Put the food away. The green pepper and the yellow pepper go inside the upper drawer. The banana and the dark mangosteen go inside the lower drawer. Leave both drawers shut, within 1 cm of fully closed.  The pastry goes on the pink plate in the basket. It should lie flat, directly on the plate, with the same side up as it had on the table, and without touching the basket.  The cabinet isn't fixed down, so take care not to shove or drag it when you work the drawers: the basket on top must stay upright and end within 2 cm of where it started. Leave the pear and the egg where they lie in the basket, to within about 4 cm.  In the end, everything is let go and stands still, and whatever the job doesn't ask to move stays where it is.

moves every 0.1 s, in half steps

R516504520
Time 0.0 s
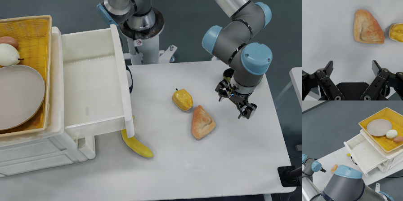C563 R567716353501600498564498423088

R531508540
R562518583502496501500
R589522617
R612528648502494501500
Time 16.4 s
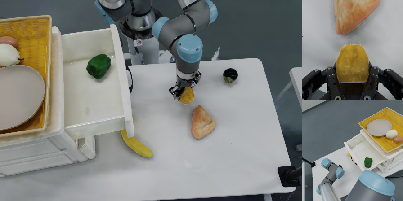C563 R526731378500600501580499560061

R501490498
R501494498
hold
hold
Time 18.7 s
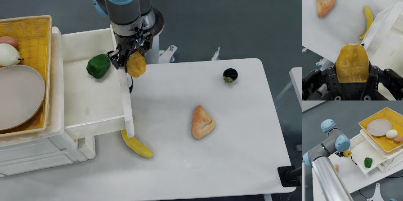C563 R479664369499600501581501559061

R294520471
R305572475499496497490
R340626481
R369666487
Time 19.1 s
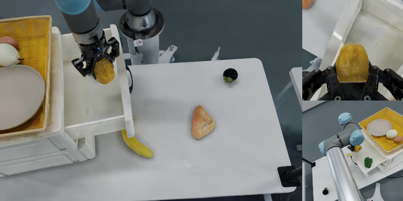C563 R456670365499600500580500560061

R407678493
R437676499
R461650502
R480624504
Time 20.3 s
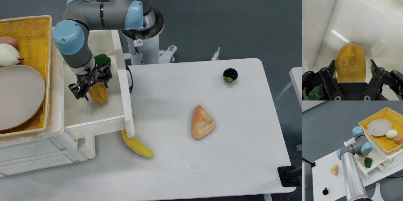C563 R446700365500600501580500560077

hold
hold
hold
hold
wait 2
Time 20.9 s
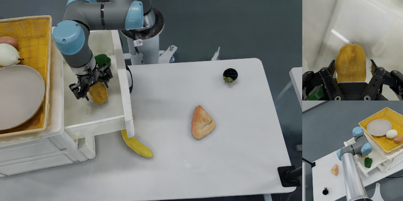C563 R446700365500600501580500560077

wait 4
R498474499
R498448499
R503396503501490503500
R506354506502480505500
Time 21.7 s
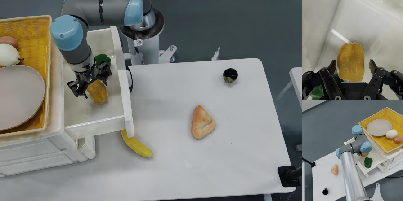C563 R446694365500600501579500561077

R527330520502464513500
R547318531503454522500
R589342548502452532490
R625370562500456542490
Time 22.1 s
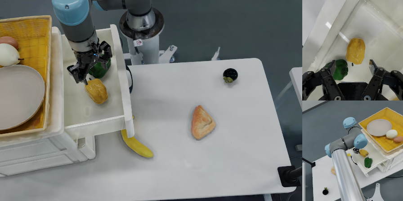C563 R452674368491600501568505573077

R656418575497466552475
R677460582493474557475
R669516586490482560470
R657556586488486559473
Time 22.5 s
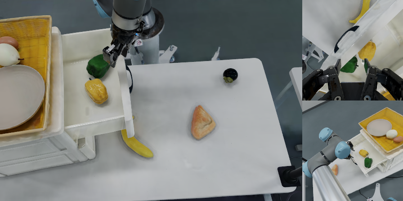C563 R472667377469595497556520580054

R614598575489490556484
R575628566489492551487
R524622546490494541500
R486606529491496531500
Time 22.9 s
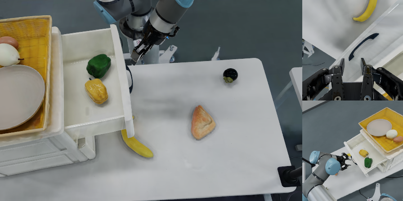C563 R482679385451587492548534581040

R461572514495498520500
R446546503496500511500
R436524495
R427514490
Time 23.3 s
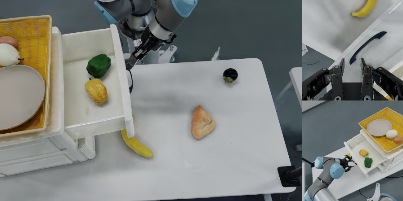C563 R478687386445583490544539581039

R404506484
R384504479
R365502475
R350502474
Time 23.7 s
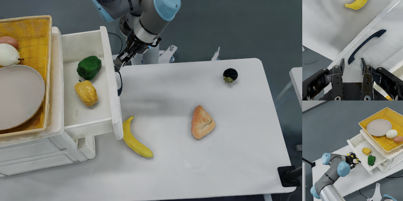C563 R464687384444582490544540580039

R343502471
R338502472
R354502475
R372502477
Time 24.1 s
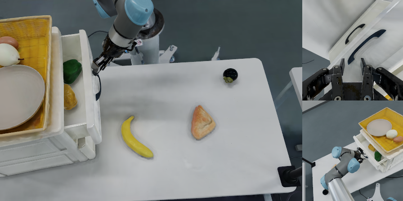C563 R448687380444582490544540580039

R400502483
R424502488
R446502492
R462502493
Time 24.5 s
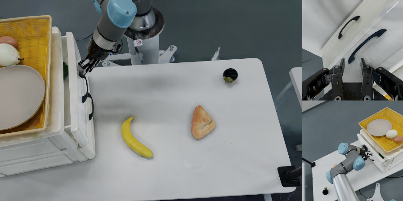C563 R436687378444582490544540580039

R474502495
R484502497
R492502497
R496502499
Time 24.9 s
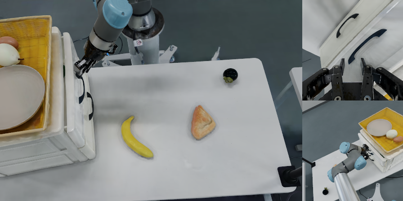C563 R433687378444582490544540580039

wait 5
R521502501
R544504502501500498500
R574524481500504487500
R597544459501506479500
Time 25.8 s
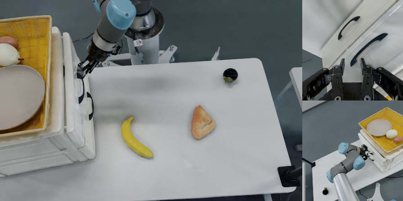C563 R437689377445583490545539580039

R608572425501510466506
R614596402500514458506
R611614382500518451515
R606626369500520449515
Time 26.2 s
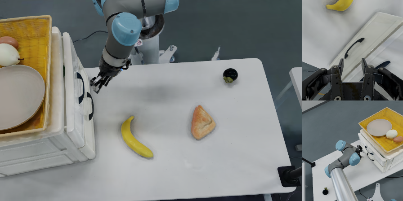C563 R451699367459591493555531578045

R599632365503520448518
R596636362503520448517
R592640362505520449511
R589642364505522449509
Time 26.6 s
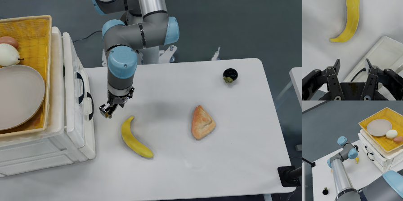C563 R462715350479598497566517573061

R580636379506520453500
R569628393505518460500
R551610420504512470500
R536594445503508480500
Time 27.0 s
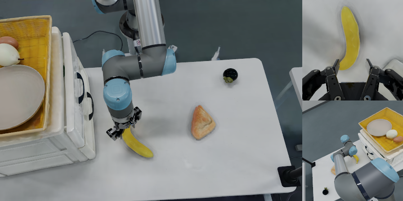C563 R471730337496600500573503568063

R522564467502506488500
R512540483503504492500
R507522492
R503510497
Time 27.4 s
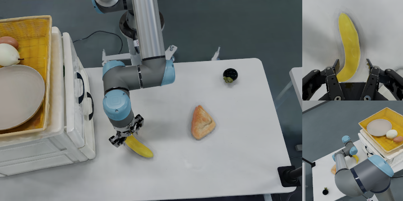C563 R473737334499600501574500567063

R503506499
hold
hold
hold
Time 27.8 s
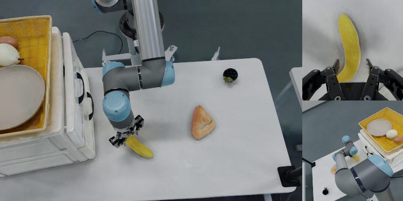C563 R473737334500600501575499566063

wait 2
R500522500
R502544501
R502554501
R502558501
R503548499
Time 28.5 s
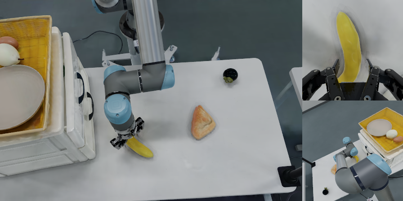C563 R473742334500600501575499566063

R503538497
R503524499499498502460
R502516501499500502460
R499508502499500502460
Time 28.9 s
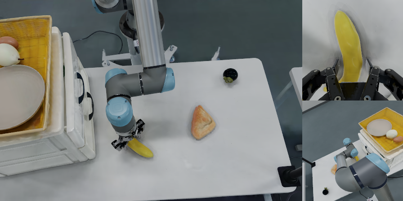C563 R473746333500600501575499566057

R499504502
R499502502500500500460
R499502504500500500460
R499490504500498500460
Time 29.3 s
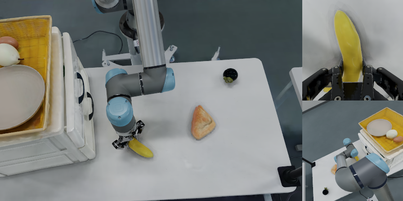C563 R473746333500600501575500566040

R499480502500498500460
R499456502
R499434502
R501426498
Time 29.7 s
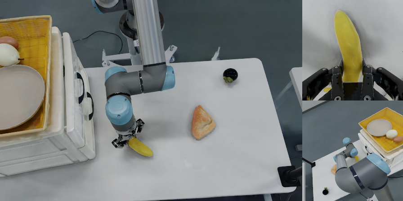C563 R473743334500600501574499567040

R500428500
R500446500
R500464500
R501478498
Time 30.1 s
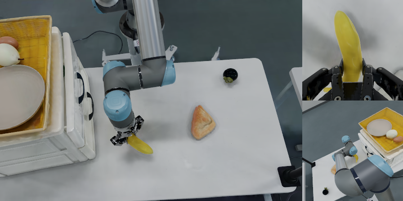C563 R473736334500600501574499567040

R501486498
R501492498
hold
hold
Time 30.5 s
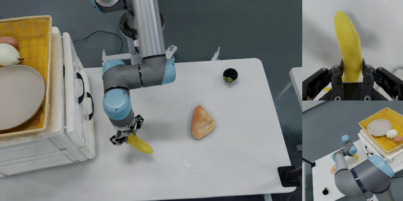C563 R473735334500600501574500567040

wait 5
R499504502
R499504502
hold
hold
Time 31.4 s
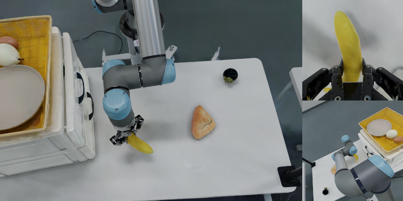C563 R473735334500600501574500567040

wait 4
R509484503500504500490
R519470507500508500490
R555470517500520500490
R592472527498532499490
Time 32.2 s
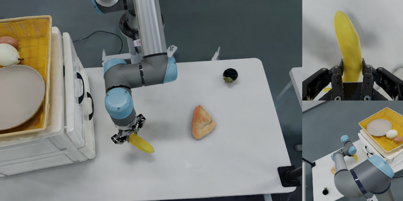C563 R476733335500600501577499564040

R634490540498546499490
R666506553498558499490
R685520557498564499490
R697530561498566499490
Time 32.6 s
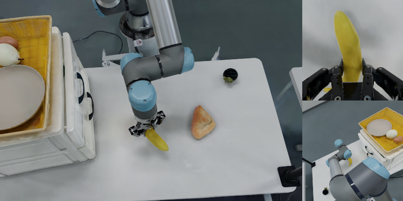C563 R494734340500600501589500546040

R677544557498560499490
R656554550500554500490
R610558536500538500490
R573562523500526500490
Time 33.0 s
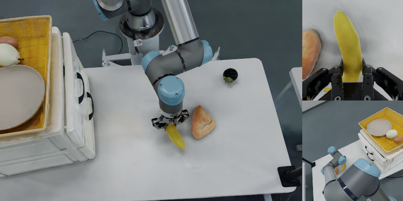C563 R513740346500600501597500525040

R542554514500514500490
R521542507500508500490
R511528504500504500516
R506518502500502500516
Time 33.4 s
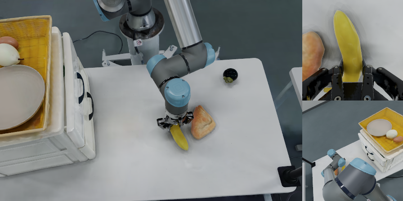C563 R516745348500600501598500521040

R502510501500500500516
R502506501500500500516
R500502500498500499515
hold
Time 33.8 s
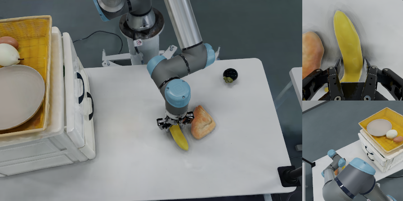C563 R517746348500600501598500520056

hold
hold
hold
hold
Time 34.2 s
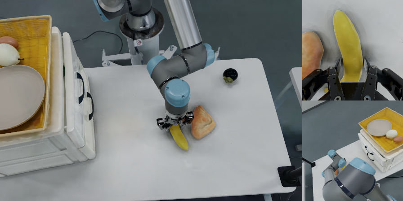C563 R517746348500600500598500520056

hold
R501472498
R501448498
R474422508499500510500
R449404514497500520500
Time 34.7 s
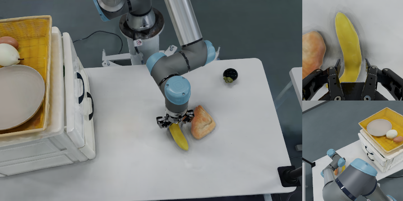C563 R516741348499600500598501520056

R397404530495500540485
R352408542491502558485
R315426553488502572474
R293440560485502580474
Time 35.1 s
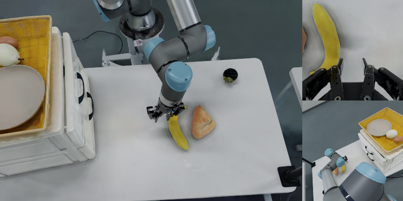C563 R500731352478597497596522519043

R280454562484500583475
R275464564483500585479
R271472563483500585488
R271476563483500587491
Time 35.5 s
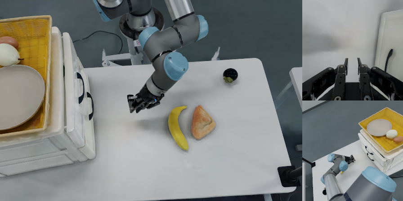C563 R473726360446583490582555516021

R277484559485500581500
R283492554484500577500
R314506537488500559500
R344518524492500542500
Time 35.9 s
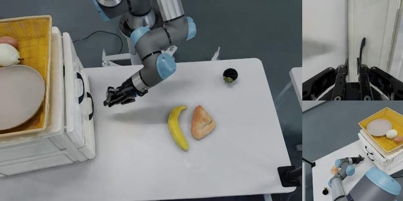C563 R450725365424564486562577512021

R383526513495500526500
R416528505499500515500
R444524502499500508500
R464520500
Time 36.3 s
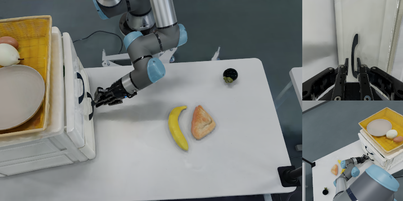C563 R436728367418555484554584510021

R477514499501500503479
R485510499502500501479
R492508499502500501479
R496506501
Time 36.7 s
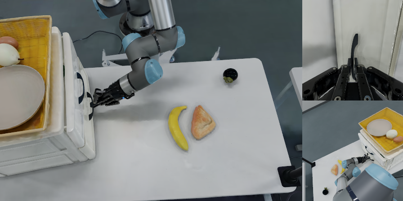C563 R434729367418554484553584510009

R497504501502500501490
R498502499502500501492
R497502501502500501492
R497502501502500501492
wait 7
R514502503
R530502506
R567504515
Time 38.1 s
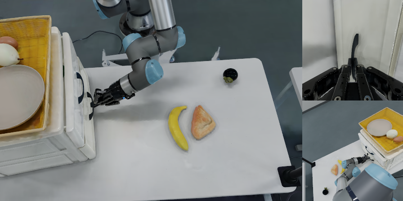C563 R435729367417554485553584511008

R601504520
R635504525
R660504532
R676504535
